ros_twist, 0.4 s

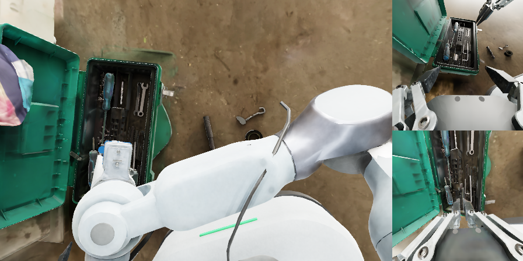R 286 204 287, 21 39 -90, -41 -80 -44, 9. L 127 332 294, 72 -26 -64, -34 -94 0, 101. Camera 284 -100 849, 4 14 -99, -34 -93 -15

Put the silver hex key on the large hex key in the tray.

finished: true
